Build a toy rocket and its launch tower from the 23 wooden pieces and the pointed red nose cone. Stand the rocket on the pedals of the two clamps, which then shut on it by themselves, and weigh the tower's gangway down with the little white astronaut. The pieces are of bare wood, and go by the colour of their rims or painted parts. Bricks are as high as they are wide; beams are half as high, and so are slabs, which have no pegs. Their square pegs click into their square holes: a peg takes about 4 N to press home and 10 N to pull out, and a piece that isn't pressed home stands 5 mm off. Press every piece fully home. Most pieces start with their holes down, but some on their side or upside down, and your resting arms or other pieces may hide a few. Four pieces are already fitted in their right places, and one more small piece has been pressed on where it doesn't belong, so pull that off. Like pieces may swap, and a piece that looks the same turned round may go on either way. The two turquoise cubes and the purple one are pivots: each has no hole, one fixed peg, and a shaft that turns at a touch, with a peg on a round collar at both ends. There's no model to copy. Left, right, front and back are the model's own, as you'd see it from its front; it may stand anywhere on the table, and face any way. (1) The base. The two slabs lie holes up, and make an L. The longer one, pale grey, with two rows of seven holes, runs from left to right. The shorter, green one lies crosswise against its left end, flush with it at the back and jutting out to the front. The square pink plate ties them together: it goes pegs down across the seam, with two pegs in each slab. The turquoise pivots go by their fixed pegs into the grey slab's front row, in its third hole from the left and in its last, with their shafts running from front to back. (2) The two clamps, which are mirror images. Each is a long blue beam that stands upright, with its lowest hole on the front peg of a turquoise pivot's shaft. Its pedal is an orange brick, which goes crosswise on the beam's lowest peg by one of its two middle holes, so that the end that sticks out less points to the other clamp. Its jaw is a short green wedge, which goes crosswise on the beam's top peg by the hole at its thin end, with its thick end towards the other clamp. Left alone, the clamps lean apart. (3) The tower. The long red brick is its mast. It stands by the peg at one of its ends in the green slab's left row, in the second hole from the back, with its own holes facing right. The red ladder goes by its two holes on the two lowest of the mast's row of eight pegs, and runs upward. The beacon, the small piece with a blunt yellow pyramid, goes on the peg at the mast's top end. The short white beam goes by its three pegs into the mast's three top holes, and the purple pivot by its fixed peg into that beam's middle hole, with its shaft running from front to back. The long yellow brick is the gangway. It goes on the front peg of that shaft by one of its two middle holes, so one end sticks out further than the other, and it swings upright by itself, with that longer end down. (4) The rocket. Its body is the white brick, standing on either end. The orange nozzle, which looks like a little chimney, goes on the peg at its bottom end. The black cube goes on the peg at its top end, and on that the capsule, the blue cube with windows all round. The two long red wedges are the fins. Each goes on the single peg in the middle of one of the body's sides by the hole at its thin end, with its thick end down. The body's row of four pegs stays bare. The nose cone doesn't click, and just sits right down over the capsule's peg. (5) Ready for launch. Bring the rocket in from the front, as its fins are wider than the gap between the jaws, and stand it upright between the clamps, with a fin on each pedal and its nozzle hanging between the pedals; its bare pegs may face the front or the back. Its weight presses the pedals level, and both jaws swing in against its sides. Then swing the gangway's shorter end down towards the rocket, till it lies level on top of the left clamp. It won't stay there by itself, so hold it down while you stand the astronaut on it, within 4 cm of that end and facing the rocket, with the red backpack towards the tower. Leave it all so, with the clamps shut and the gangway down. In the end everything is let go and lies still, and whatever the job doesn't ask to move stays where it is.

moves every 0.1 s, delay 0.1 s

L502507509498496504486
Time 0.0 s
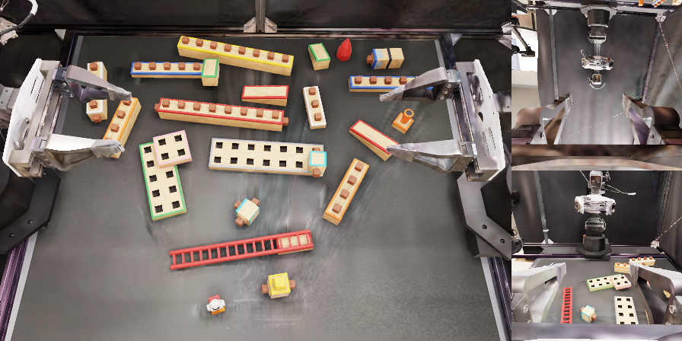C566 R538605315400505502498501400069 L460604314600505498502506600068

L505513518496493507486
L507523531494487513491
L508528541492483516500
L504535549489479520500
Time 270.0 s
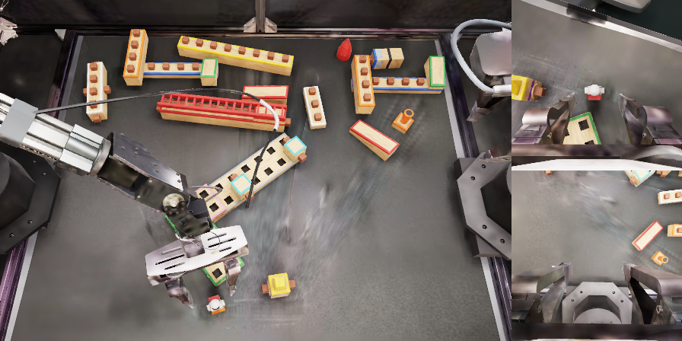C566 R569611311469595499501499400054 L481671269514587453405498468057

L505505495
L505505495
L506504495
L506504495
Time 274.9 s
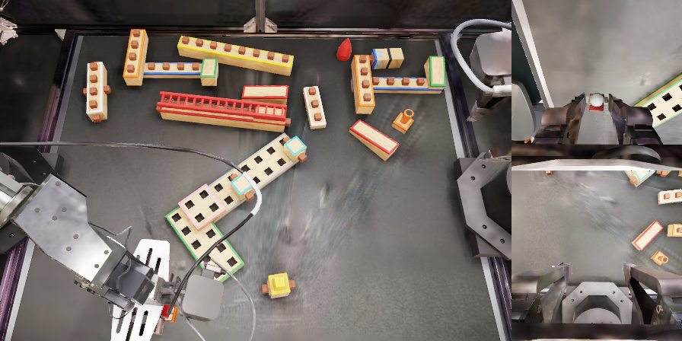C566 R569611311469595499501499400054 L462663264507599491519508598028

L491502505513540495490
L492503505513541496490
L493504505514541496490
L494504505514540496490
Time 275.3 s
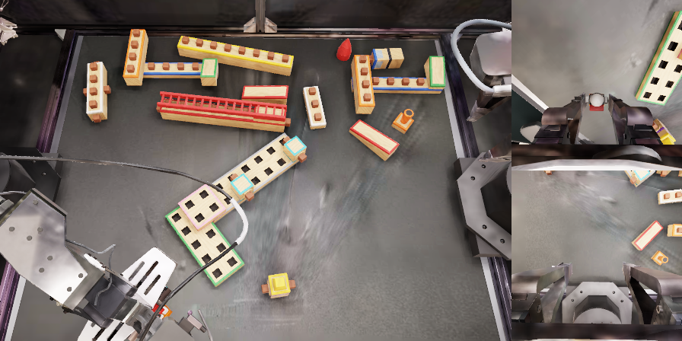C566 R569611311469595499501499400054 L460663265512599501565492575028

L494504504514540497490
L496503503514541497490
L497503502514540497490
L497502501514540498490
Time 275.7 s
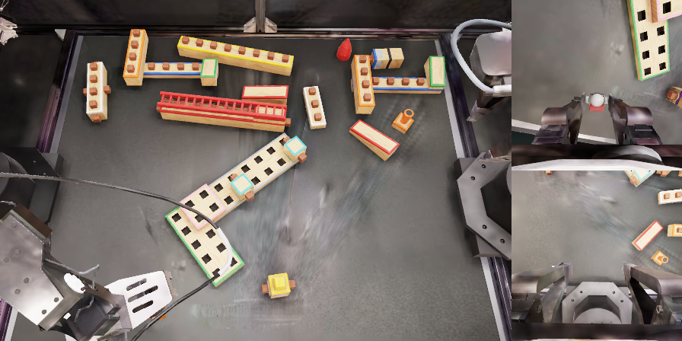C566 R569611311469595499501499400054 L459664266519598510593479530028

L497502500515540498490
L497501500515540498490
L497501499516540499490
L498500498516539499490
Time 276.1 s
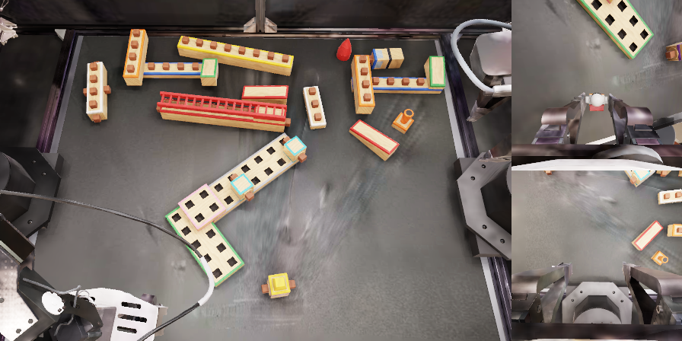C566 R569611311469595499501499400054 L458664265528595515594476477028

L498500498517539499490
L498500497517539499490
L498500496517537499490
L498502496517535499490
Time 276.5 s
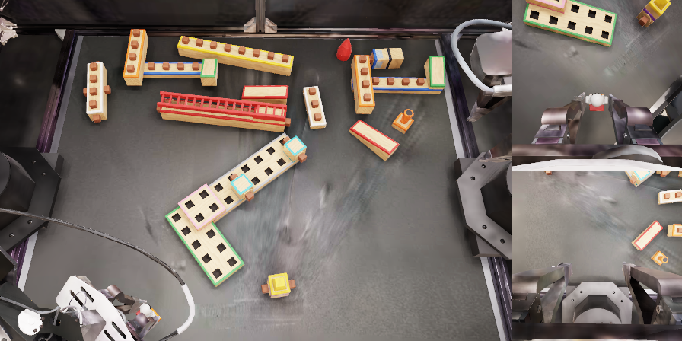C566 R569611311469595499501499400054 L458663264538591518570484431028

L497509497515530500490
L498517498513525500490
L497525500510518500490
L496529501508512501490
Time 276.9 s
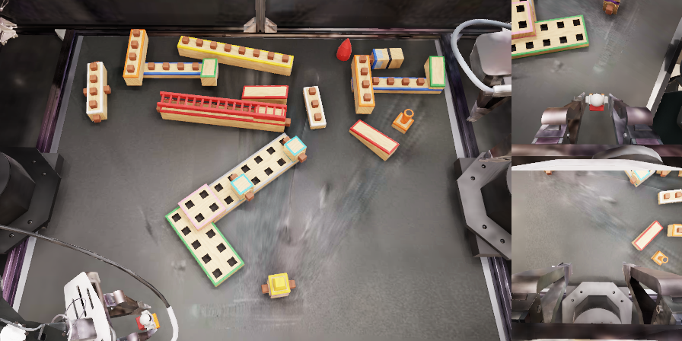C566 R569611311469595499501499400054 L459664261547587517542495409028

L496523503505506502490
L497514504503503502490
L497509505
L497508506
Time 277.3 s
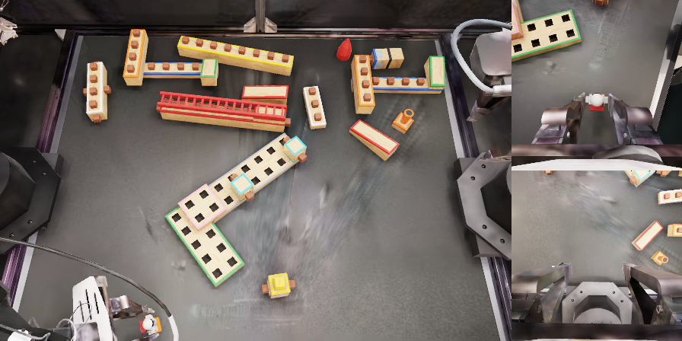C566 R569611311469595499501499400054 L459669260548586516534498406028

L497508506
L496508506
L497505504
L498503503
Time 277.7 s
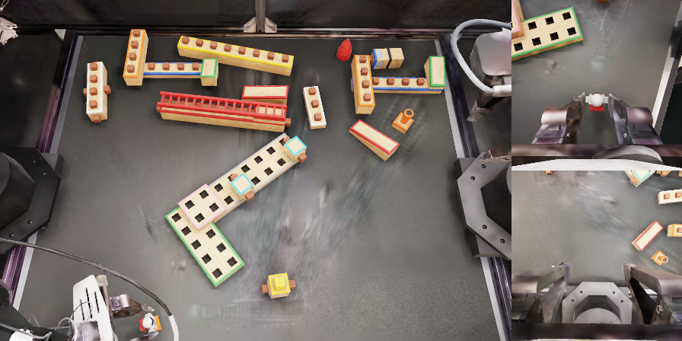C566 R569611311469595499501499400054 L458670261547587517534500406028

hold
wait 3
L501502500
L501504499
L501506500
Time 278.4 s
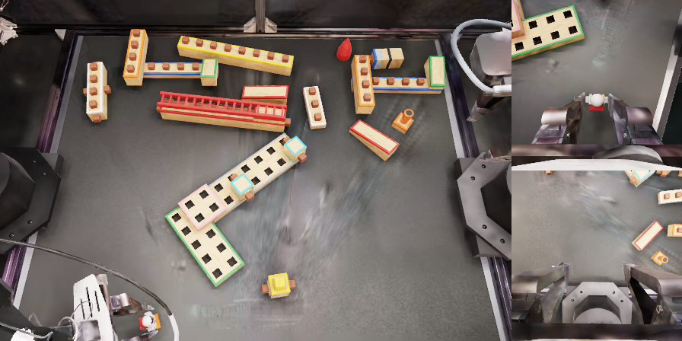C566 R569611311469595499501499400054 L458671262547587517533501406028

L500506500
L501506500
L500506500
L500506500
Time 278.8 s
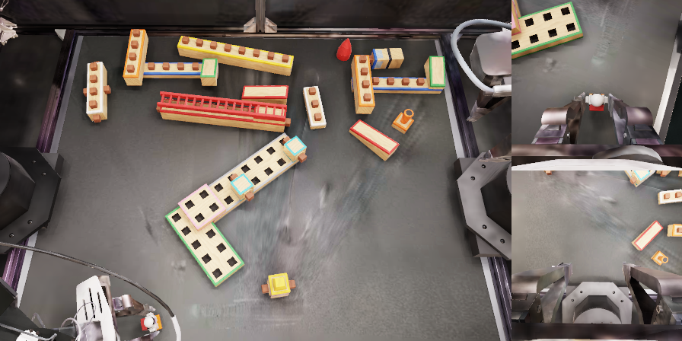C566 R569611311469595499501499400054 L458673261547587517533501406028

L500507501
L500507500
L499507500
L500505500
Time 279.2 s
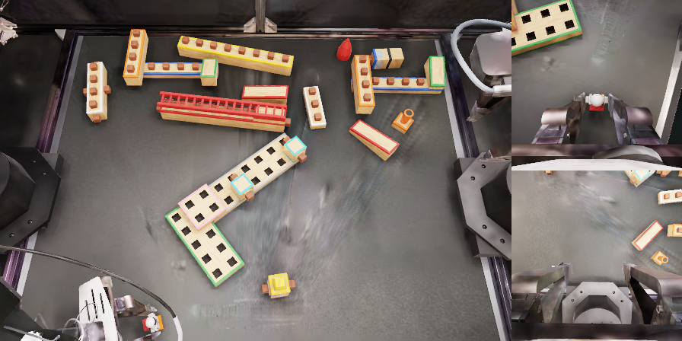C566 R569611311469595499501499400054 L458675261547586517533501406028

L500500500500500500490
L500500500
L500500500
hold
R489500497500500498510 L500500501500500500524
R478500495500499497510 L500500500499500500524
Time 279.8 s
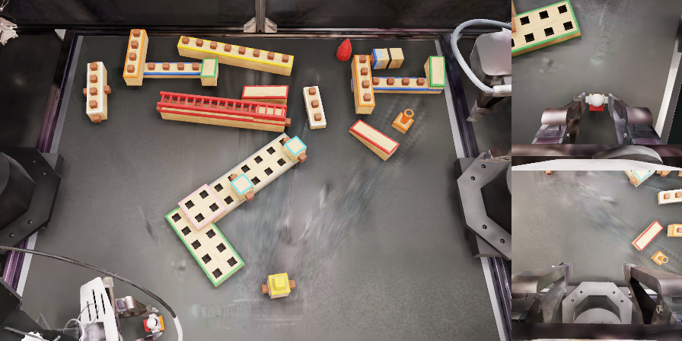C566 R568611311470595499501500400056 L459675261548586517532501405030

R462502490500497496505 L500499500499499500520
R451504485499496495500
R442511479499496495500 L496488500500498500500
R438516474499495494500 L493476499499497499500
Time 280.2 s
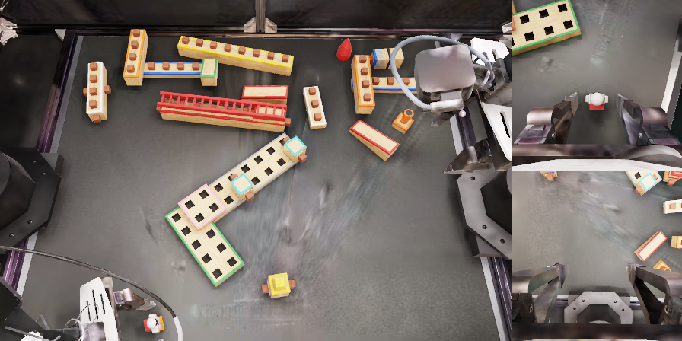C566 R555613309477597499503499400063 L458675261547586517533501406051

R438523470500495494500 L493459503495488497500
R440529468500495494500 L495448507491480496500
R445535466500495494500 L503446519487470494500
R449538464500495495500 L510450527484464494500
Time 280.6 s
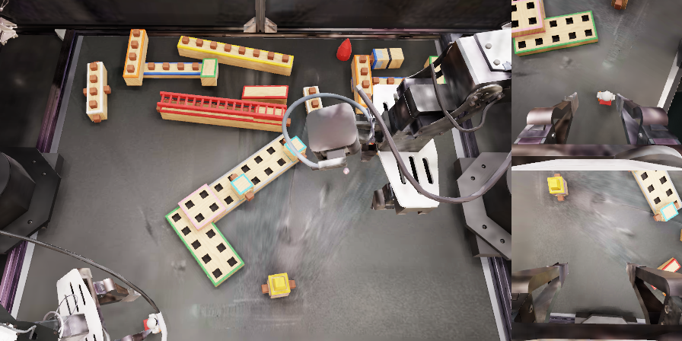C566 R534624300487599498508499400063 L455663265546586521548496412051

R454542463501496495500 L512453534482460493500
R458544462501496496500 L511455537482459493500
R465544464501496496500 L507456535482459493500
R470541467501496497500 L504456535482460493500
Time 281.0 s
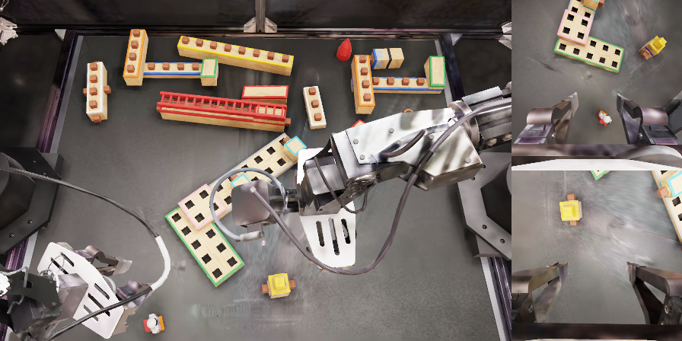C566 R518642288496600499512499401063 L457649277540588525582478447051

R478536471501497498500 L499456534482460493500
R482530474500498499500 L496457534481460493500
R487521479500498500500 L491459532481460494500
R490514483 L489461531481460494500
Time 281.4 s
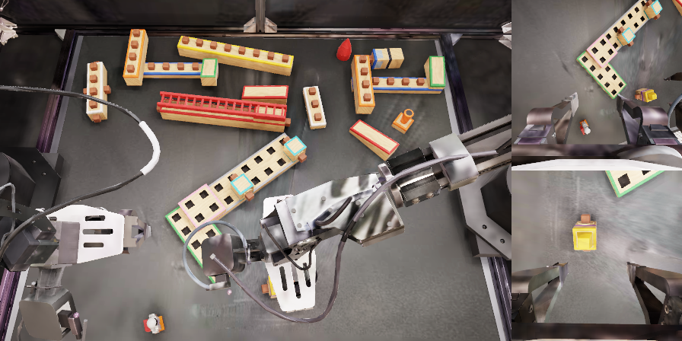C566 R511658280502600500515500401063 L455636290533591525594467497051

R493502488 L485465529481460494500
R496495492 L483468527480460493500
R497490493 L480473524480460493500
R497489494 L480475522481461493500
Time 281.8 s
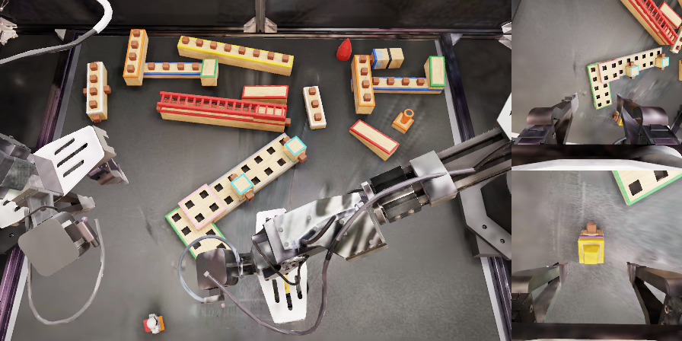C566 R510662278503600501516500401063 L448625301528594519580467550051

R498490494 L477477519481462494500
R497489495 L476478518481461494500
R498491495 L476481515482463495500
R499491497 L476483512483465496500
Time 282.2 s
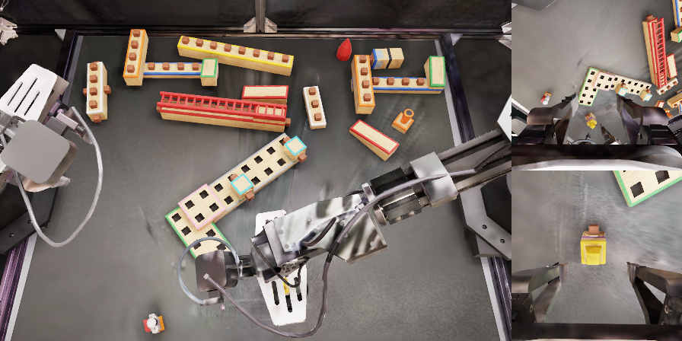C566 R509662277502600500516500401063 L440617308528596509544479587051

R499493499 L479487508485471497500
R499493499 L482489505487475497500
R499494500 L487492503490481498500
R500497500 L490494502492485498500
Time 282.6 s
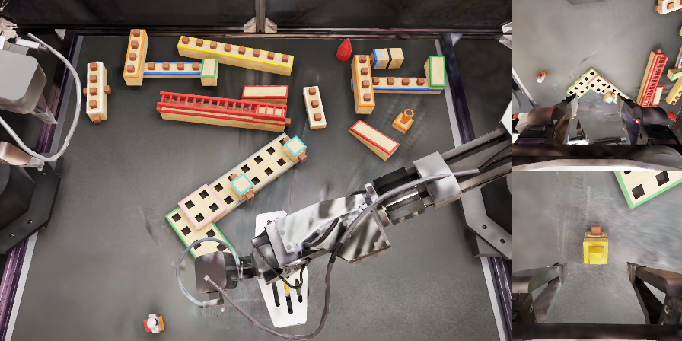C566 R509661276501600500516500401063 L432612311530595502510495599051

L495498502496491499500
L500499501498495500500
L502501501
L503501501
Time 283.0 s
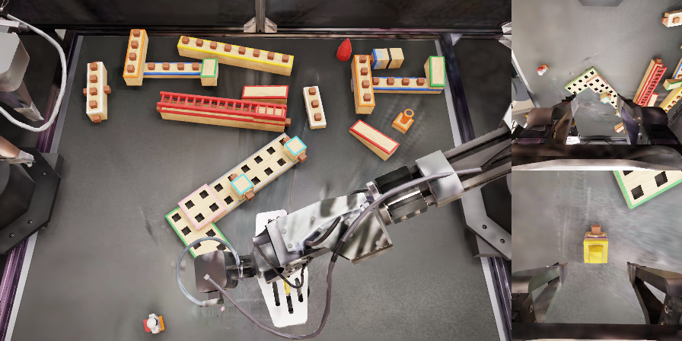C566 R509660276500600500516500401063 L429611311532595500501500600051

L503501501
L503501501
L502501501
L502500500
